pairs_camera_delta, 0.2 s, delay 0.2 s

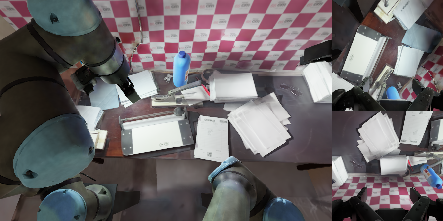R 383 -122 403, 6 -5 100, -100 -3 5, 88. L -120 -78 513, 5 18 98, -56 -81 18, 88. Camera 748, -3 -44 -90

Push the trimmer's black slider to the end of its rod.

L: position x=+108 y=+14 z=+107 rotation rx=-1.6 ry=+0.8 rz=+12.0
